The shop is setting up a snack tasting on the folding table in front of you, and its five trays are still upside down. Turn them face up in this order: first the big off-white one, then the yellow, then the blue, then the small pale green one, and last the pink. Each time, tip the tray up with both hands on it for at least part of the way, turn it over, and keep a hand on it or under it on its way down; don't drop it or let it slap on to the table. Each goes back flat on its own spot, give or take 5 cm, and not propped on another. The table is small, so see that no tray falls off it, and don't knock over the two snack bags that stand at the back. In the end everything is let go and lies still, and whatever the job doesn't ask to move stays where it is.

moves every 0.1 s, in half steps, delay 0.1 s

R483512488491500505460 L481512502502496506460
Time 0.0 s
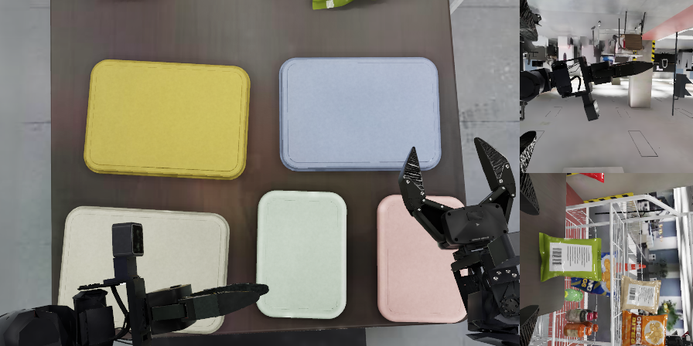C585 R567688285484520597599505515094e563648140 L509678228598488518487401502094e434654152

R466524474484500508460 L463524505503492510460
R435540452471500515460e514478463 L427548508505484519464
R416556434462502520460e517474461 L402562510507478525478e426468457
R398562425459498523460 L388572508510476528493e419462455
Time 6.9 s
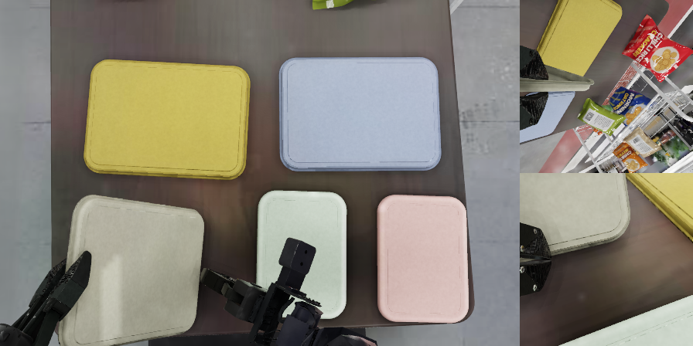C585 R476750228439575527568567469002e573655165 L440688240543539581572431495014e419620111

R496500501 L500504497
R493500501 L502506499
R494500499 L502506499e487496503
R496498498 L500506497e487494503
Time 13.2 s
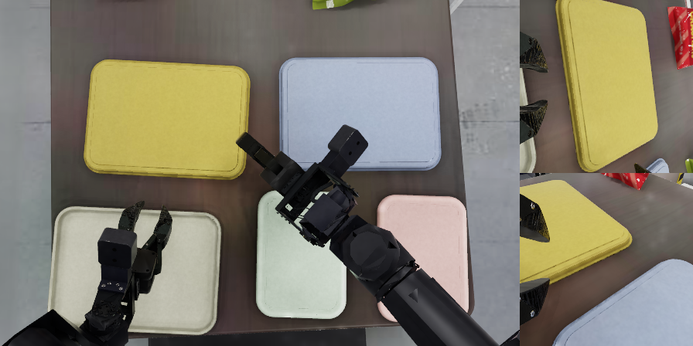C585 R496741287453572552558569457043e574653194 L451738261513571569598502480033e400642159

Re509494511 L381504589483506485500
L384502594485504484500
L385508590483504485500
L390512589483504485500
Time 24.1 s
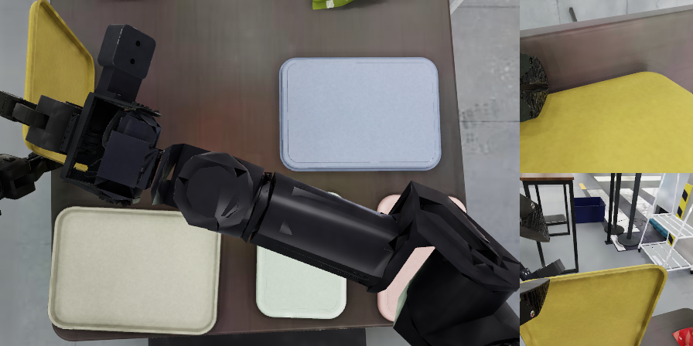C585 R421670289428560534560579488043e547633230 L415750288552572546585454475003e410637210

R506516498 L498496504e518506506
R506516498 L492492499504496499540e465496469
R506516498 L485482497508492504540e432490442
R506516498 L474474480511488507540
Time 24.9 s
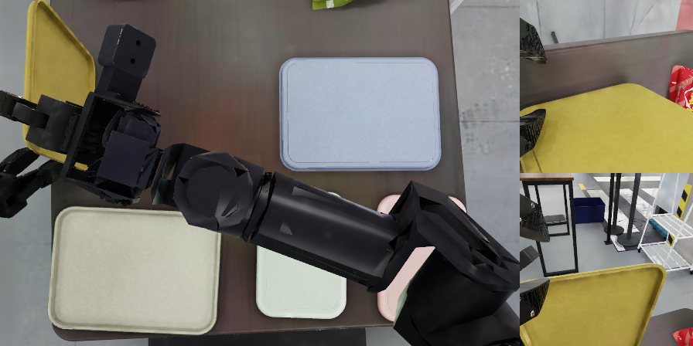C585 R421670289428560534560579488043e547633230 L408741284537568563593467481053e389631187

R506516498 L505428421528474521500
R507516497 L530430432529472523500
R507516497 L543438445530470524500
R506516498 L552454476529474520500e533542458
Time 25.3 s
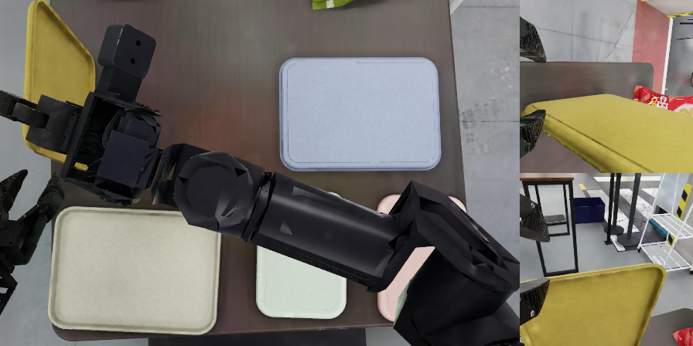C585 R421670289428560534560579487043e547633230 L409726273510556582599489496054e382624170

R506516498 L552472497527478517500
R507516497 L532480520523480515500
R507516497 L521490529517484512500
R506516498 L511494542516486510500
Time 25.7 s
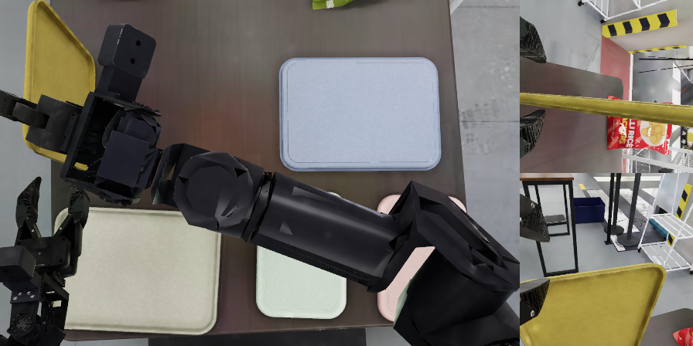C585 R421670289428560534560579487043e547633230 L417721272490541591599502510054e390634165

R506516498 L509498549513488507500
R507516497 L502502550508492504500
R507516497 L495502551506496501500
R506516498 L494500533
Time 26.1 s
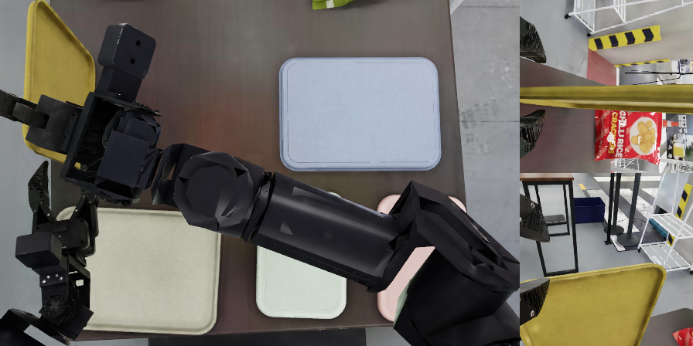C585 R421670289428560534560579487043e547633230 L418722280483534592598505517054e399642168

R506516498 L494496515
R506516498 L497496505
R506516498 L497496505
R506516498 L497496505
R506516498 L497496505
R506516498 L498496504
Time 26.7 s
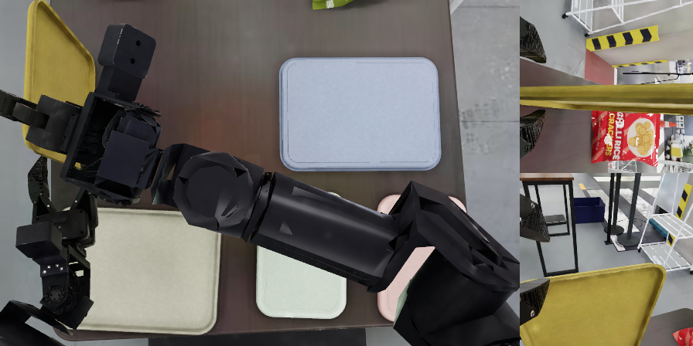C585 R421670289428560534560579487043e547633230 L418722282482534592598505517054e400643170

R506516498
R506516498
R506516498 L500498500500500500460
R506516498 L500498500500500500460
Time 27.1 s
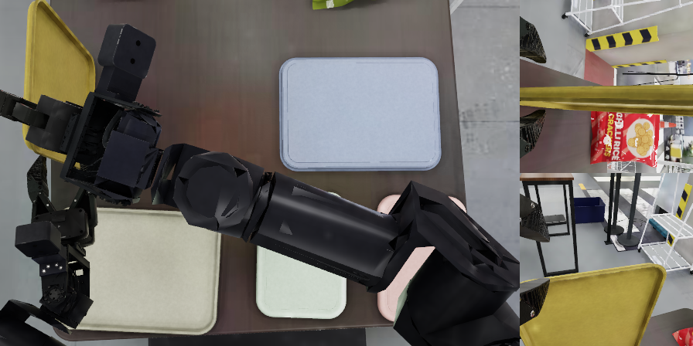C585 R421670289428560534560579487043e547633230 L418722283482533593598505517051e400643170

R506516498 L497500500500500500460
R506516498 L497500500500500500471
R506514498 L496500498500500500483
R500502497 L497500500500500500487
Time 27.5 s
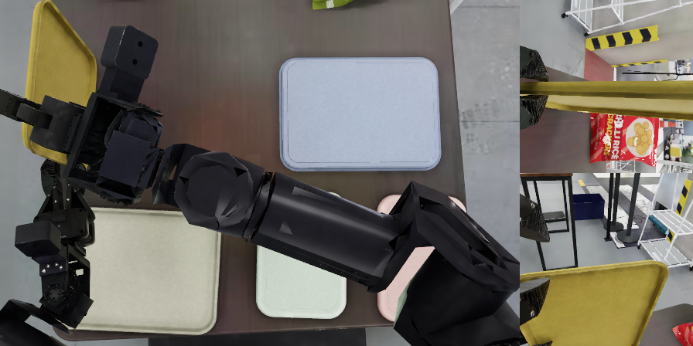C585 R422672289429562534561578487043e547633230 L418722283482533593598505517013e400643170

L497500500500500500487
L499500498500500500487
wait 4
R512480498 L502498499498500488490
R524462498 L504496499498500478490
R564476500503500497500 L519492498497500461490
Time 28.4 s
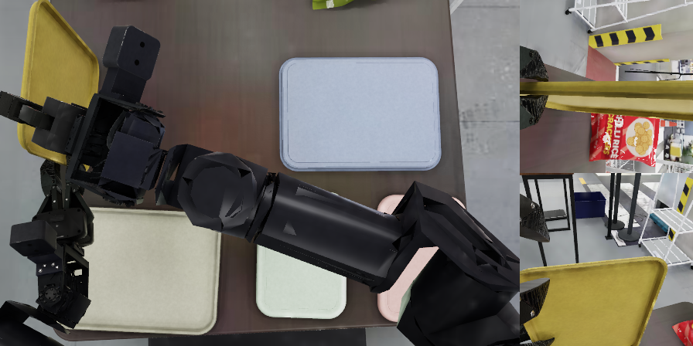C585 R423670288429563533562577487043e550633230 L418722283484535592599499517013e399642169

R599502502506500495500 L530488499495498450490
R622538501507498489500e607504493 L543490499494498445490
R620550498507496487500e604498488 L553494498493498444490
R620556498507494487500 L563504495490498444490
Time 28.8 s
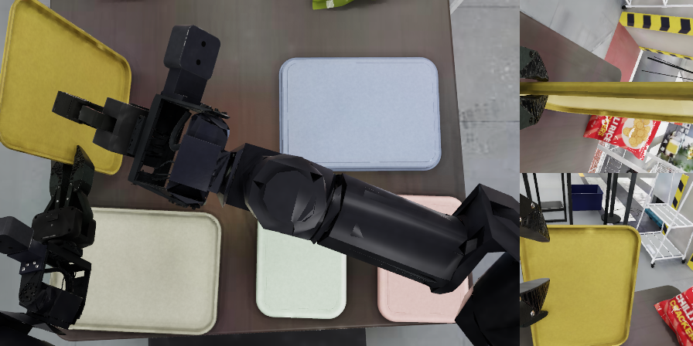C585 R444673289433565535566574490043e566634228 L426721282498543590592465518013e397640167

R620556498508496488500 L566506495489496445490
R624560500507496487500 L570508497489496445490e517512483
R621560497507496487500 L577508499489494445490e523516484
R622558501509496485500e575492460 L570512500486492444490
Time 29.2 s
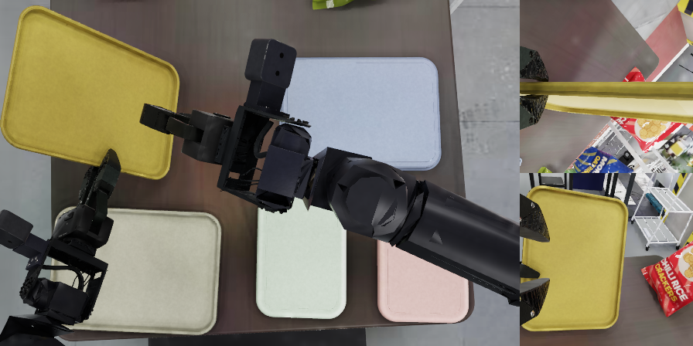C585 R469685289438569537573568496043e585632224 L440724281514548587571434525013e398641164

R621562497507496487500e569492455 L571516502484492446490
R622560499506498488500 L561514505485492450490
R627560500507498487500 L555514507484490451490
R622558501507496487500 L537512511484490459490
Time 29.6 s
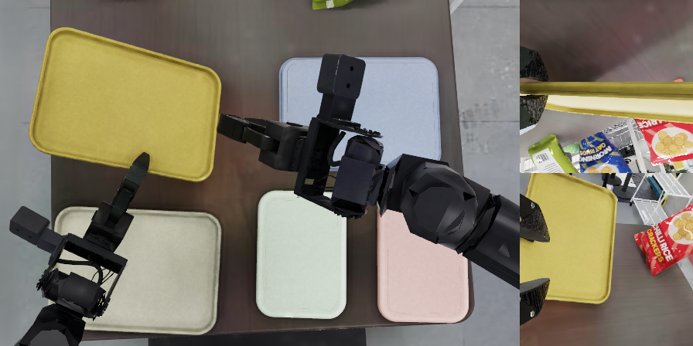C585 R494697289444573540580561502043e600629216 L453728279528551581540417538013e402644164

R622562499507496487500 L529508513488490463490
R627562500507498487500 L520508515488490466490e522514505
R627564498506498485500e537486463 L516510513487490464490
R625564499506496485500e531490465 L508518509490490475490
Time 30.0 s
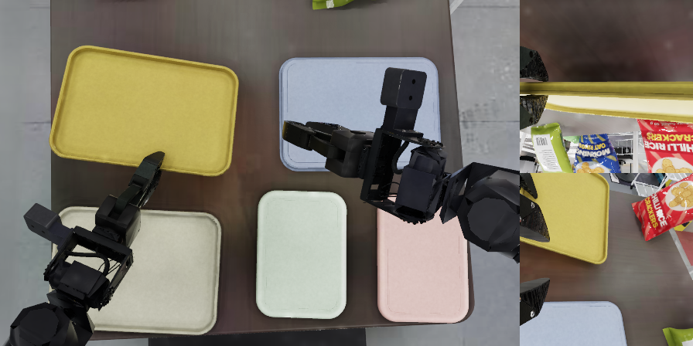C585 R519708289449575542585553508043e610623210 L459731280537551578514414549013e406646166

R627562500507498487500 L502528506495492484490
R631562502507498487500 L506536501492498491490
R629562501506498485500 L503546497489500499490
R629562501506498485500 L503544497481500502490
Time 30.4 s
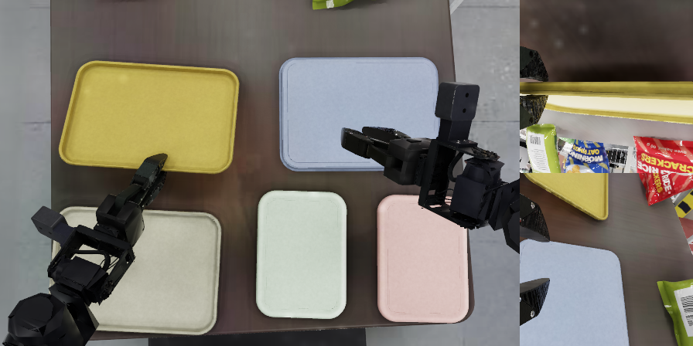C585 R544720289455577545589544514043e615621204 L459738281539552576503417555013e409648168

R628562502507498487500 L504554486470500501490
R629564501506498485500 L502552483470500501485
R631564499507498484500 L501546486473500501482
R627560500509498485500e491522486 L500530490483500501480
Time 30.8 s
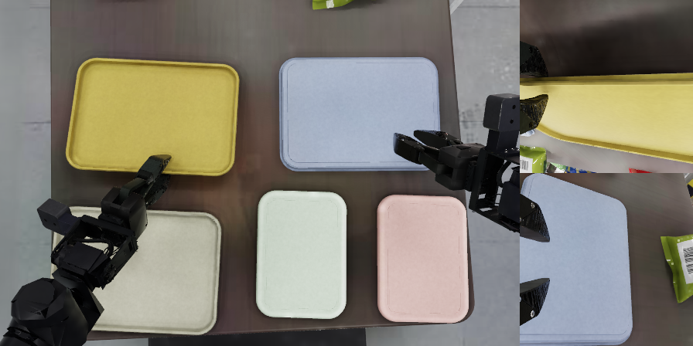C585 R569732290462579548592534518043e616620202 L460746280538564566503427568021e411649172

R622562499507498487500e484530490 L499514493493500501479
R592548500505500491500 L499508493497500500478
R571534502504502492500 L499508493498500501478
R530516502 L499508493
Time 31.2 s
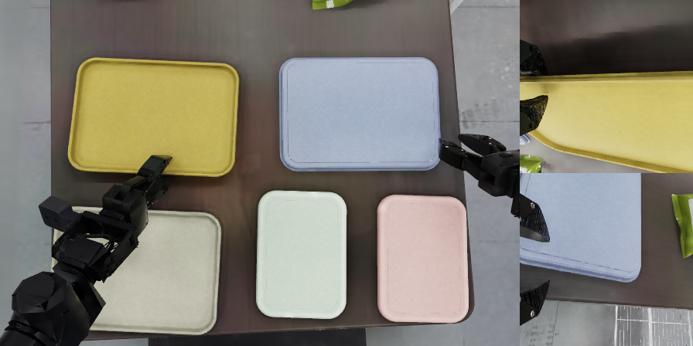C585 R591742290468580551595525521043e614624200 L460748280538567564503430571022e412650174

R507506499 L501508492
R496500501 L499508493
R494500502 L499508493
R496500501 L499508493
R496500501 L499508493
R496500501 L499508493
R496500501 L499508493
R496500501 L499506493
R496500501 L499506493
L499506493
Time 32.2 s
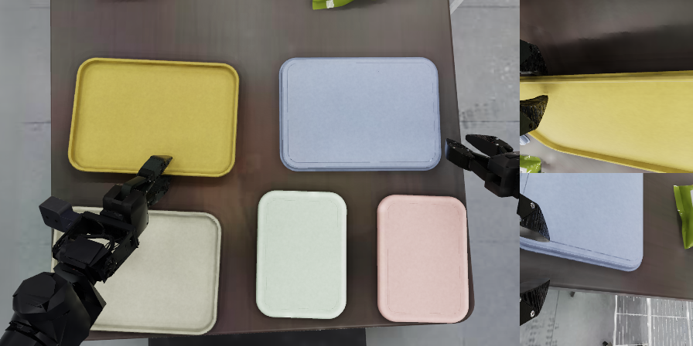C585 R593744290469580552595524521043e613625200 L460748280538567564503430571022e412650174

L499506493
L499506493
L499506493
R498500501500500500463 L500504497494502499514
R498500501500500500463 L501502502493502501514
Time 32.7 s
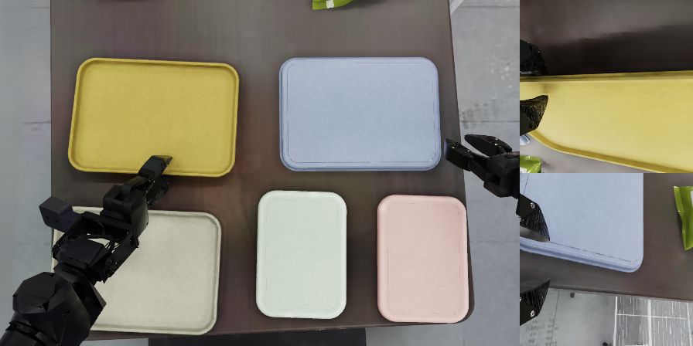C585 R593744290469580552595524521039e613625200 L460748279538567563504430572023e412650174

R500500500500500500471 L501498502490500500512
R501500502500500500489 L501496502490500500506
L501498492486500501500
L500498487483500501500
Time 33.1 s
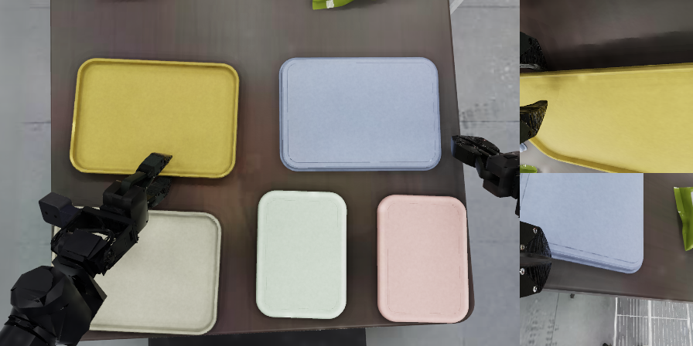C585 R593744290468580552595524521004e613625200 L460749279538572558504436577033e411650175

L499484480482500499500
L497470477482500499500
L523442500497508503500
L549424525512518506500
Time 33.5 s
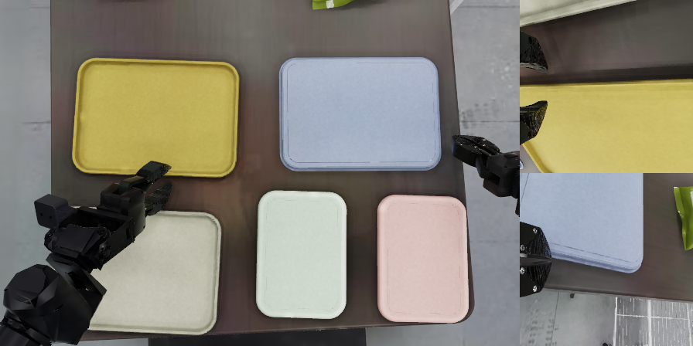C585 R593744290468580552595524521004e613625201 L460746273537580547506448585035e410649174

L591438542522532511500
L617460555527540514500
L638472563530546514500
L635482565530546514500
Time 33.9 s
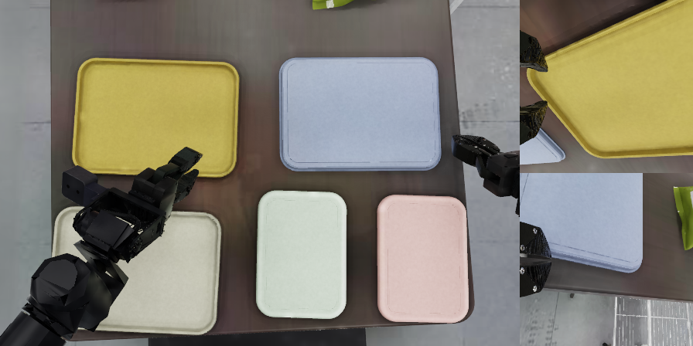C585 R593744290468580552595524521004e613625201 L478739279540578548530439574035e413649180

L631496563529544513500e576510580
L628504563529542513500e585504583
L597512547520532509500
L570512539516524507500
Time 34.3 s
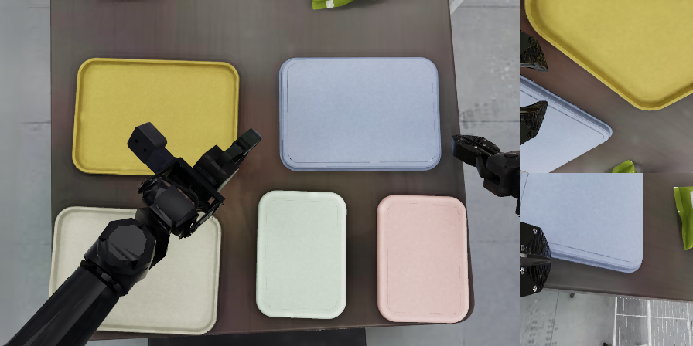C585 R593744290468580552595524521004e613625201 L502741289547574548555433549035e426651194

L533504525510512502500
L519492513504504499500
L506488508
L506490508
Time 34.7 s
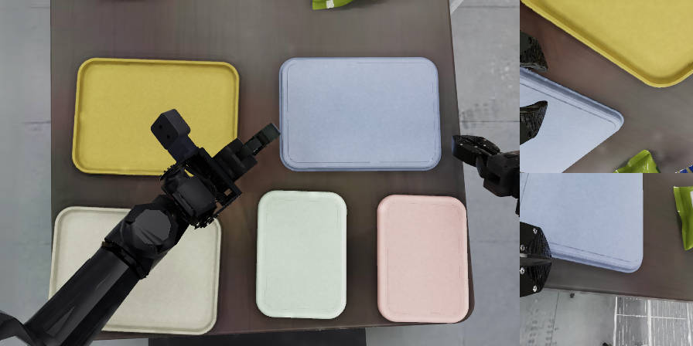C585 R593744290468580552595524521004e613625201 L507744292548573548560432542035e432650201

L508490507
L505490506
L506488508
L506488508
L505490506
L505490506
L505490506
L505490506
L506490508
L505492506
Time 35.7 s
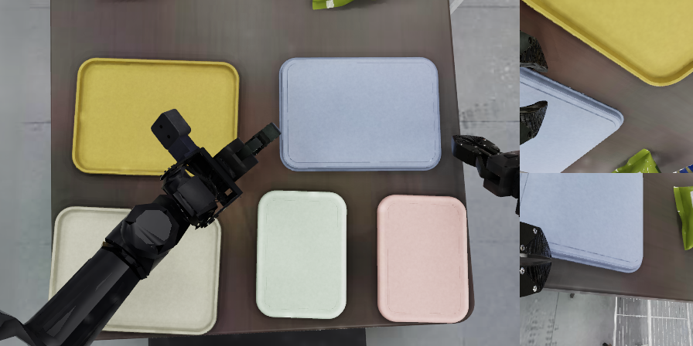C585 R593744290468580552595524521004e613625201 L508743292548573549560432542035e432650200

L504494505
L503494503
L503494503
L503494503
L501496504
L503496503
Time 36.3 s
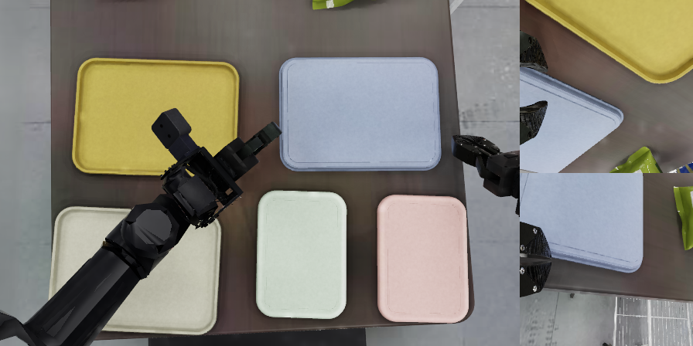C585 R593744290468580552595524521004e613626201 L508743292549572549560432541035e432650201

L503496503
L503496503
L501496504
L503496503
L503496503
R500516497 L501510504502500499508
R500530497 L501522507502500499508
R500532497 L501526504500502500507
R502528499 L505520503
R504518502 L504512502
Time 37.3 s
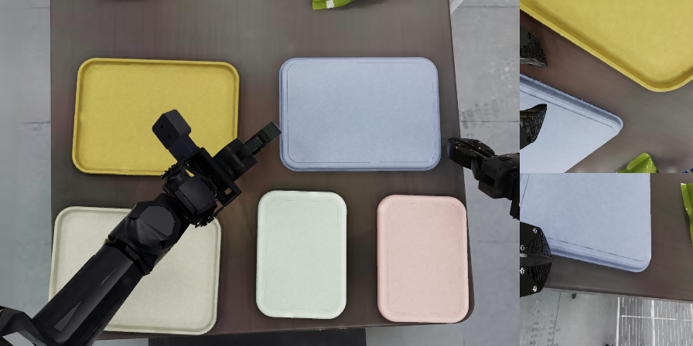C585 R593749289468580551595524521004e610629202 L508747293549572549560431541042e435650202

R501510502 L504508502
R503506503 L504506502
R500508500 L502508499
R500508497 L499508496
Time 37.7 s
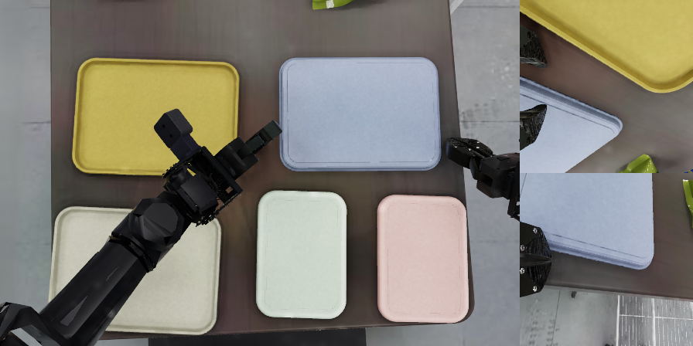C585 R593751290468579552595524521004e607631203 L508748294550571550559431541043e437649204

R501506494 L498508494
R499506493 L498508494
R499506493 L498508494
R499506493 L498508494
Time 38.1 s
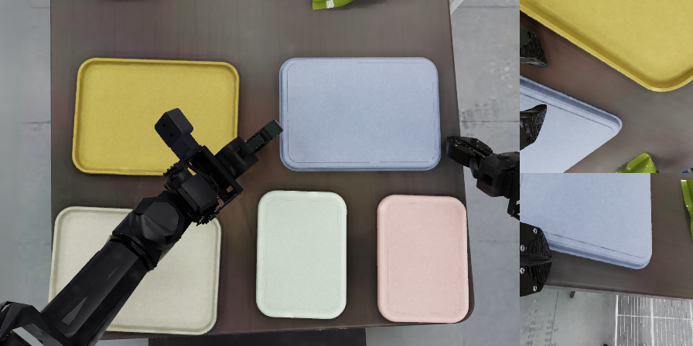C585 R593751291468579553595524521003e607631203 L508748294550571550559430540043e437649204

R499506493 L497508493
R499506493 L497508493
R499506493 L498508491
R497500493 L497502493
R492494493 L497496493
R477494493 L498498494
R465498495
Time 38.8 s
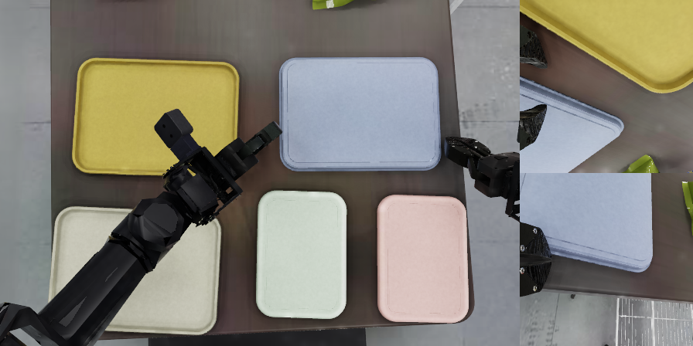C585 R591750290469579552595524521003e608630203 L508748293549572549560431540043e437649204

R461502496
R465504495
R472504497 L506496501
R472502494500498503500 L510494500
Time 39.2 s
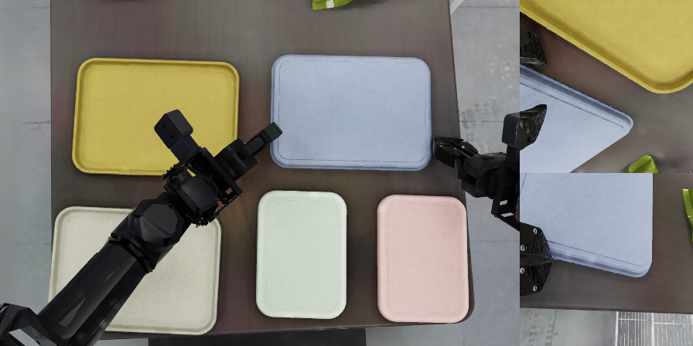C585 R585750290469580552595523521003e608630202 L508748293549572549560431541043e436649203

R478502495 L517492499500502497500e496496508
R472502494499496506500 L523490497501502494500e496494511
R467500494498496507500 L530488496501504494500
R461500493499496508500 L536486494502506493500
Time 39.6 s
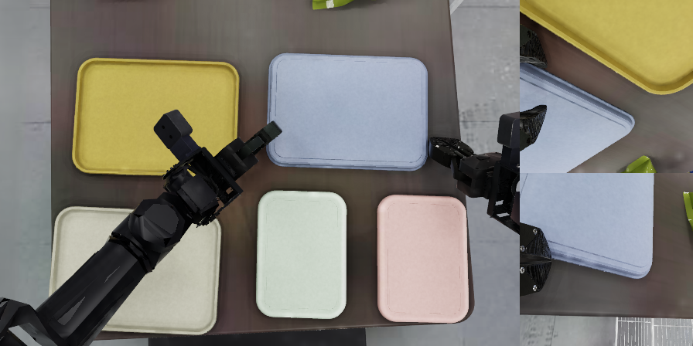C585 R584750290469579552595523521002e608631202 L508748294549572549560431541044e436649204

R454500494499496508500 L541484493502506493500
R448500493500494510500 L546482491501506492500
R449500495499494508500 L546478491501506492500
R451500493499494508500 L545474489501506492500
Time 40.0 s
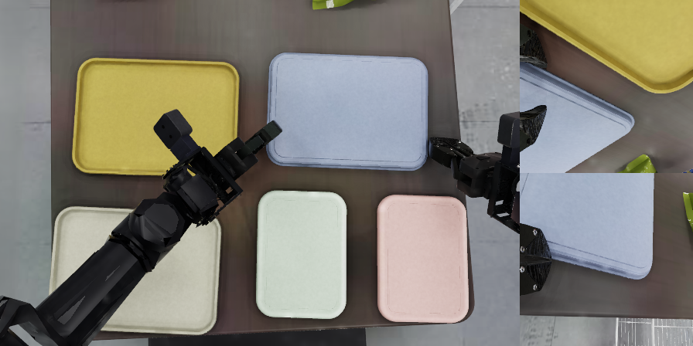C585 R584750290468579552595524521001e608631202 L508748294549572550559431541045e435649204

R451500493499496508500 L545458489502506493500
R451500493499496508505 L544444488501506492500
R452500492499494508505 L546422486501508492500e462498492
R452500492499494508505 L547408482501508492500
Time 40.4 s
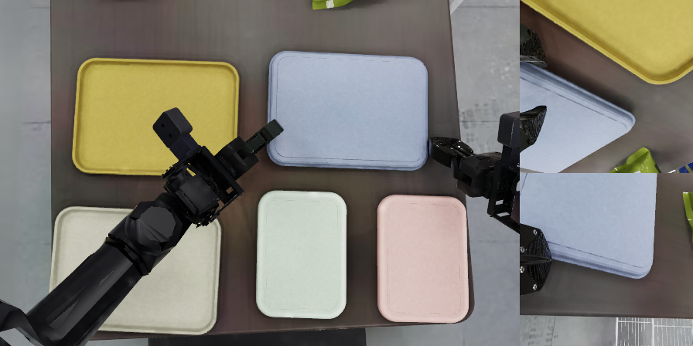C585 R584750290469579552595524521001e608631202 L508743293549572550560431541045e431649203

R455500492499494508505 L555394479504516492500
R455502492499496508505 L560386472502520490500
R458502493499496508505 L567382471504526489500
R460500492499496508505 L571384473504530489500
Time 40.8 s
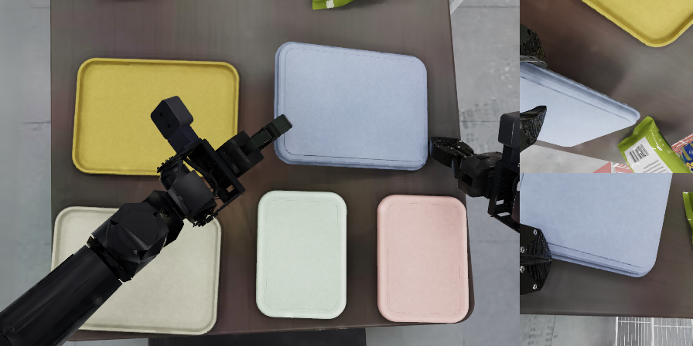C585 R585750290469579552595524521001e608631202 L512724292553571547562430536045e422647202

R460500492499496508505 L577390474504534489500
R462498492499496508505 L579392474504536489500
R465496492498496507505 L585400478504534489500
R467494494499496506505 L589406479502532490500e529488539
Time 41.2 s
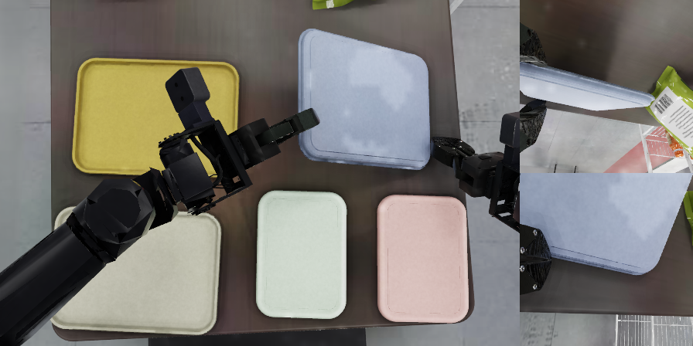C585 R585750290469579552595524521000e608630202 L522704290565567537564426521046e419643208

R471494493499496508506 L593416481504528492500e543492537
R475494495500496510506 L595420484502522490500
R481496495499496514506 L597434486502514493500
R485498497498498517506 L597444486501508494500
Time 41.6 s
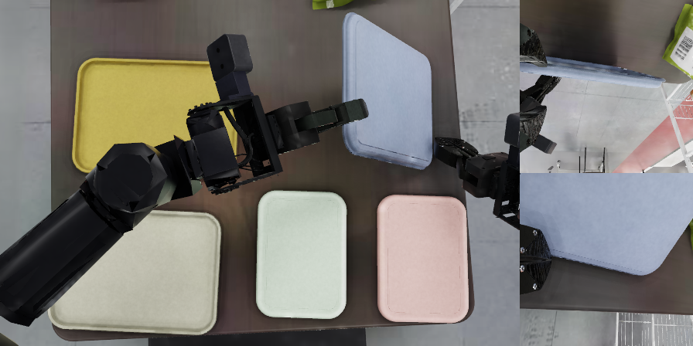C585 R586749290467579552594526521000e609630202 L539686290573562529562422509045e426640216

R492500499498498517506 L592458487501504494500
R493500501499498518505 L586470489
R496500501500500516505 L575480491502502499500
R497500503500500513505 L569488493
